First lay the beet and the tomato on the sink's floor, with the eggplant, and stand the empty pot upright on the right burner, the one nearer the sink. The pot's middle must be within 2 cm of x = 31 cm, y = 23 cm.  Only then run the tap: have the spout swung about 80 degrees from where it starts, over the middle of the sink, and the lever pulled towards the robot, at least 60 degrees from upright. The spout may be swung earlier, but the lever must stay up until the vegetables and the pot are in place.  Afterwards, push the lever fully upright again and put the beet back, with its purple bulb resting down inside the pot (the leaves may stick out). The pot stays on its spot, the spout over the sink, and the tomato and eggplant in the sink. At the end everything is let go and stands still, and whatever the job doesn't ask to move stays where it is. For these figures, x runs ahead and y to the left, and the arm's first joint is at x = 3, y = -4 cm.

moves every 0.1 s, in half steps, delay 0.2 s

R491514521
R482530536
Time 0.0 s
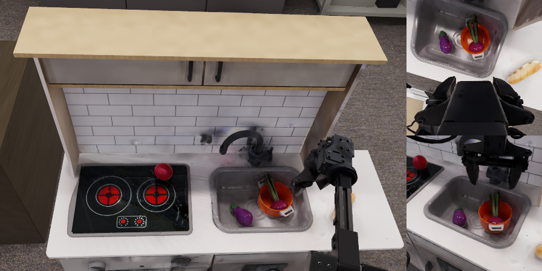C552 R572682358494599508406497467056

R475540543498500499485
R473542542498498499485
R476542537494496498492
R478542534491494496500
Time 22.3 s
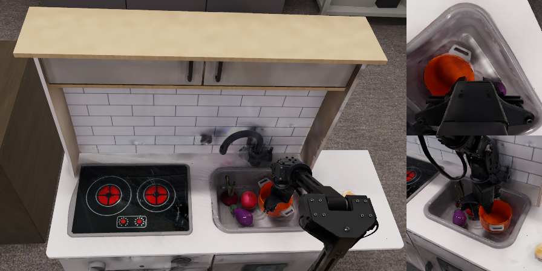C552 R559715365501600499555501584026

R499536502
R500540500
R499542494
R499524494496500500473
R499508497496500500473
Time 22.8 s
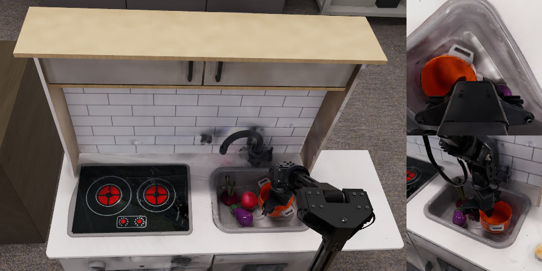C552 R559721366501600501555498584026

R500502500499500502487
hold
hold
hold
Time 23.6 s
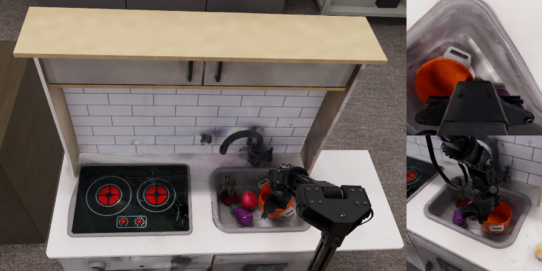C552 R559721364500600496556503583004

R501458510
R501482510
R500492507
R501492506
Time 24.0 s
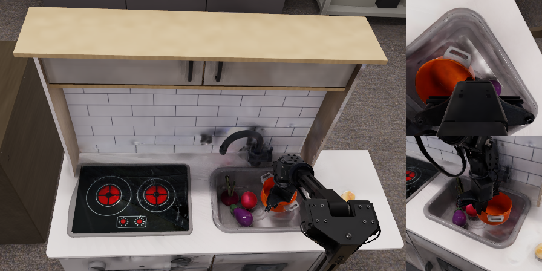C552 R559713364500600496556503583004

R501492506
R501492506
R501494503
hold
hold
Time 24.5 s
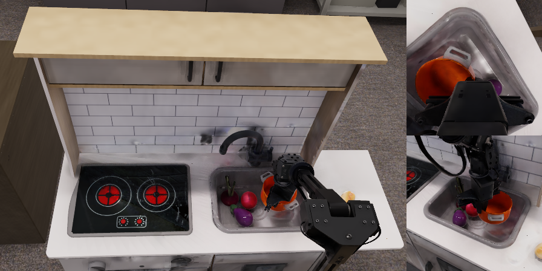C552 R559712365500600497556502583004

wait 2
R483476496
R468452494500498500496
R439440491503494499496
R412440486503494499496
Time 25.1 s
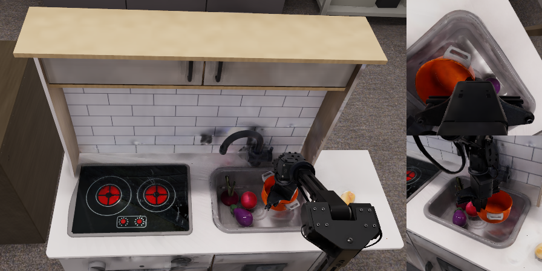C552 R558709364500600496558503582004

R410456485503490499496
R419470488503488499496
R430480490501490498496
R431488493499490497496
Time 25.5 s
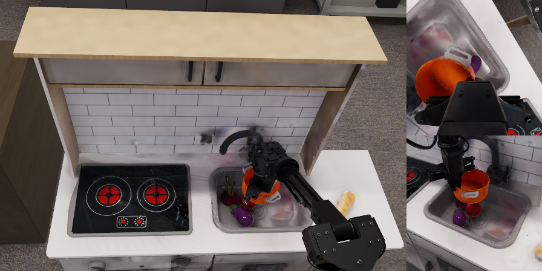C552 R543698362500600497557502582004

R426494493499490497496
R432498494498490499496
R432502494498490499496
R428502497498492499496
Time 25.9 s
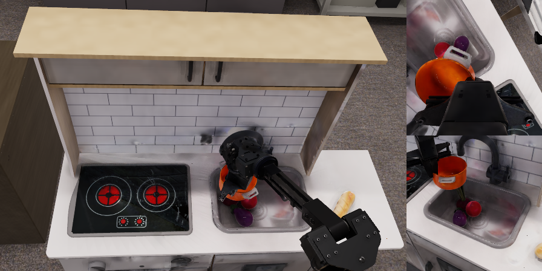C552 R530694361500600499554501584004

R439502494498490499496
R438506496499490497496
R429506495499492497496
R444508495499492497496
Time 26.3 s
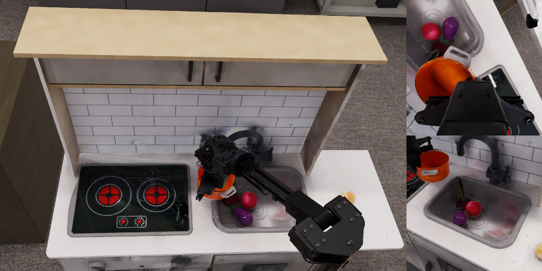C552 R517694360500600499551501586004

R444512495499490497496
R436514496499492497496
R453512496498492499496
R454518494498492499496
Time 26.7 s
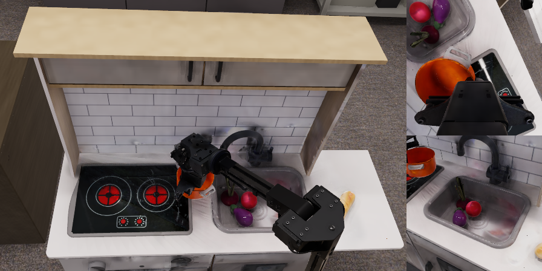C552 R506694361501600499548501588004

R443522496501492498496
R434530495500490500496
R437536495500488500496
R453542496500492500496
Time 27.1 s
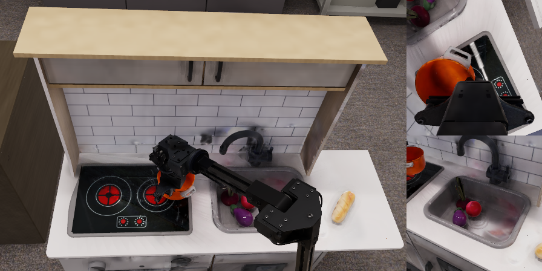C552 R494698360501600499544501590004

R466548497500494500496
R483544494
R493538493
R499522494499498497522
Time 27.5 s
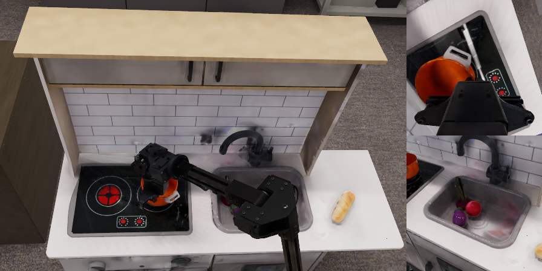C552 R488704361501600499541501591004

R497506493499498497522
R498472492498498499516
R499438494
R496432495
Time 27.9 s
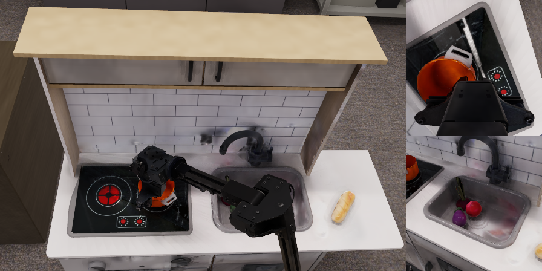C552 R487706361501600499541501591023

R494434498
R495466497
R495492497
R496502495
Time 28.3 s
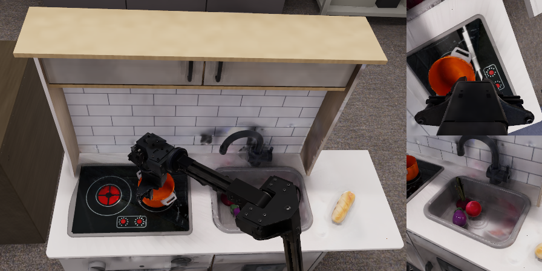C552 R487695360502600498541501591025

R498504496
R498504496
R498504496
R498502496
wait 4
R522496514508492498500
R543492530513484494500
R555480540519480493530
R562478545522478492530
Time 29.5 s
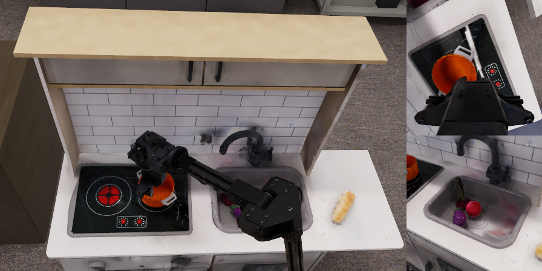C552 R488693361503600501537498593025

R549484534515486495518
R548480533515486495500
R554474537520478491500
R545480529513486494500
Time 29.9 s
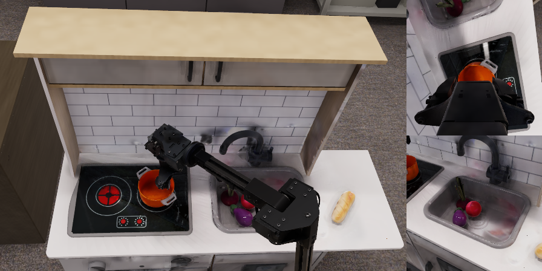C552 R498689368507599514522485596054

R545480529515486495500
R554476537520476491500
R544484528513486494500
R546492528516488494500
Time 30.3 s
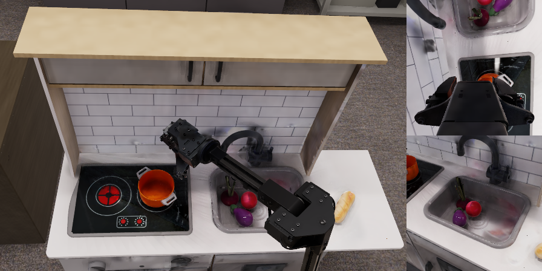C552 R506684374508596527505472596054

R555494536523476491500
R563504538521474490500
R562516537521478490500
R553538532512488493500
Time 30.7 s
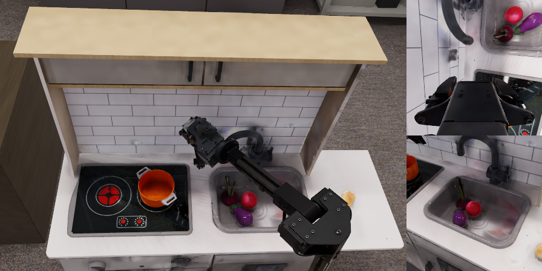C552 R517682382507590544486457589054

R551552528
R536540518
R535534508
R538538508
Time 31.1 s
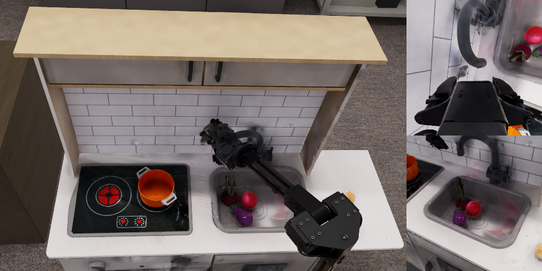C552 R524687388506586551481451585054

R536524478
R528508449500500500500
R531504441
R539498447502502501500
